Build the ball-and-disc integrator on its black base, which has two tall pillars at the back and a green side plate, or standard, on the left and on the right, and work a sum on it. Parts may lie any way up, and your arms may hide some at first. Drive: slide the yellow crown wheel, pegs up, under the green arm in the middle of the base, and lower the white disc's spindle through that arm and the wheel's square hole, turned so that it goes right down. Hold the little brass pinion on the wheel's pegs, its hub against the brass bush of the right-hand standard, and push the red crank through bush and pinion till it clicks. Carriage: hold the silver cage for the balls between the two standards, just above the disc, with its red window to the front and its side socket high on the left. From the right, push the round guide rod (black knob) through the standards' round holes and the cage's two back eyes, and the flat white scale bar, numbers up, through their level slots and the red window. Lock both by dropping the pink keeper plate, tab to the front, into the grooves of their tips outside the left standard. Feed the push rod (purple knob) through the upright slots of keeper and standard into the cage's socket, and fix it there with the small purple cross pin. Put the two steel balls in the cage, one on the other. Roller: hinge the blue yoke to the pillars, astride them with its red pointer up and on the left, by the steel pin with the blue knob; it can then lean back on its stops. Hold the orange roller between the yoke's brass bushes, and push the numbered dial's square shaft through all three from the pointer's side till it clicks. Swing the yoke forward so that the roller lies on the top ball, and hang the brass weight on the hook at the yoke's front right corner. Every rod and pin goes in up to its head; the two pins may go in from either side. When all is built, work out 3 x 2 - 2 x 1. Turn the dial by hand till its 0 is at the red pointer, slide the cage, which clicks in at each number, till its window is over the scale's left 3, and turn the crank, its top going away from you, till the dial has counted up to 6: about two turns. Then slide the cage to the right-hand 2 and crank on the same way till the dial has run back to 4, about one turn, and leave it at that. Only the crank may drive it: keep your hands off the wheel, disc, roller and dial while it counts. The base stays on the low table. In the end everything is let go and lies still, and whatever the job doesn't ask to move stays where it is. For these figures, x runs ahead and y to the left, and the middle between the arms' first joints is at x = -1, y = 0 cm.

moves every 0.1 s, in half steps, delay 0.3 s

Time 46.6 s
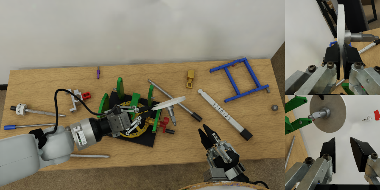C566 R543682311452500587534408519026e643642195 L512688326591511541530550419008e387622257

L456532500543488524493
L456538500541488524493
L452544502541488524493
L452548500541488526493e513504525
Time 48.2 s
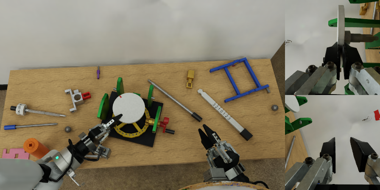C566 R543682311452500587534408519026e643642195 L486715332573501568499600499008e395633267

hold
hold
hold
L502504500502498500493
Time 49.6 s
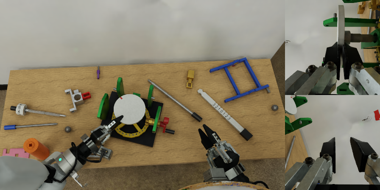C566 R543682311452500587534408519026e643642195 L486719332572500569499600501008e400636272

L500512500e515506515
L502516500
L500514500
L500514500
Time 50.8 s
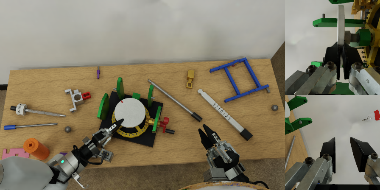C566 R543682311452500587534408519026e643642195 L486727331572500569499600501008e405641274

L500512500e514508509
L500510500
L500504500
hold
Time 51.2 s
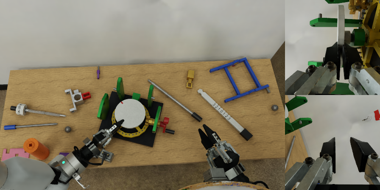C566 R543682311452500587534408519026e643642195 L487729331572500569499600501008e406643275

hold
L500504500
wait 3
L500502500500500500521
L500500500500500500521
L475500477500500500517
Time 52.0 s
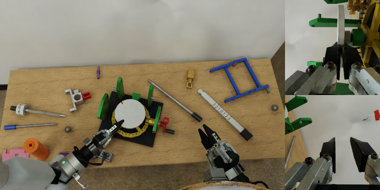C566 R543682311452500587534408519026e643642195 L486729331572500569499600501008e407644275

L452500454500500500505
L438474463486494503500
L443444483472488505500
L459412514462482500513
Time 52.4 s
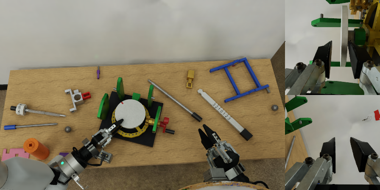C566 R543682311452500587534408519026e643642195 L482728328572499569500600502028e403639273

L473412527456480500513
L478418533456480500509
L476428535456480502500
L476444533454482502500
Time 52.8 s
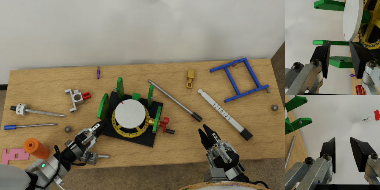C566 R543682311452500587534408519026e643642195 L472719329565519574496598479035e393622267

L478450535456482500500
L476462537458480502500
L474472539458480504500
L472486539458482506500
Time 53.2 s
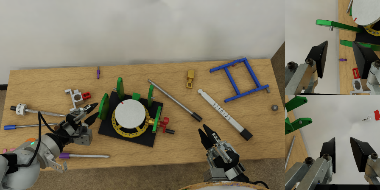C566 R543682311452500587534408519026e643642195 L466709336552547571499584446040e386599256

L474492545458482506500e523462523
L468506548458480506500e530470542
L467514550458480504500
L463530550458482506500
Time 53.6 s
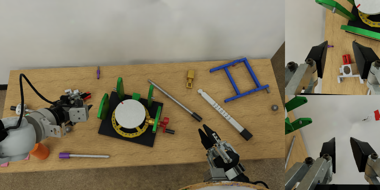C566 R543682311452500587534408519026e643642195 L460706342541571557508560420040e388587254

L459540552458480508500
L460554548458480508500
L462562548460482506500
L464564540468484506500
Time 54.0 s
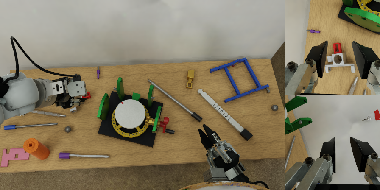C566 R543682311452500587534408519026e643642195 L453713350531590532521526406040e398584268

L468560538476486507500
L481544525486492503500
L485528517492494504500
L490512508
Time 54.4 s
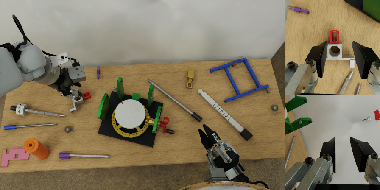C566 R543682311452500587534408519026e643642195 L448723356526596512530504405040e408589282

L498504504
hold
hold
hold
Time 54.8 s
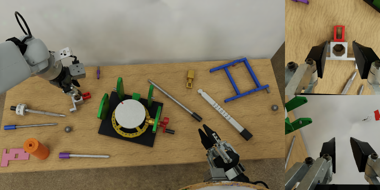C566 R543682311452500587534408519026e643642195 L446728359524597507533499406040e413595287

L506522502502500496500
L510538502
L508542498500500496500
L510530504
L506522506
L506518504
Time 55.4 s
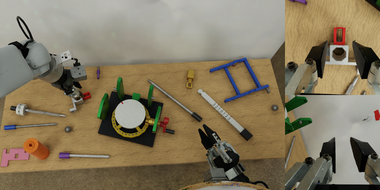C566 R543682311452500587534408519026e643642195 L447733359525596508533499406040e413598288

L504512502
L504510504
L504512504
L504514502
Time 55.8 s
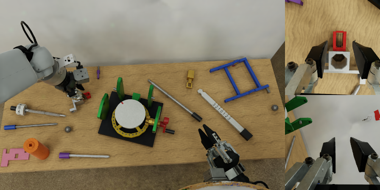C566 R543682311452500587534408519026e643642195 L449738360526596508533499406040e415602290

L504514502
L504512504
L504506502502500500460
L502502502500500500460
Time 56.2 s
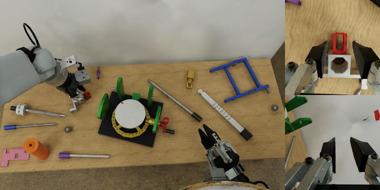C566 R543682311452500587534408519026e643642195 L449740360526596508533499406040e416603290

L502500498500500498473
L500498500500500498480
L500500500500500500480
L500500500500500500480
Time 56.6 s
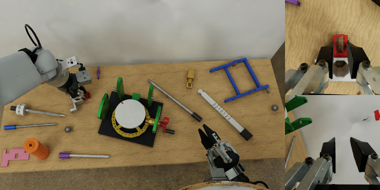C566 R543682311452500587534408519026e643642195 L450741360526596509533499406021e416604291

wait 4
L500472500
L500444498
L499426474500500494490
L499428442498500490490
L499440406495500484490
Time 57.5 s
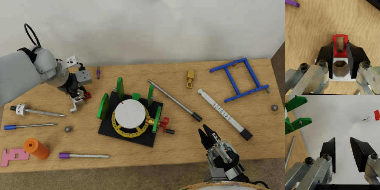C566 R543682311452500587534408519026e643642195 L450736360527596508533499406021e413601288

L505442392493500480490
L509436388495500476490
L515430393499500474490
L521420401505498470490
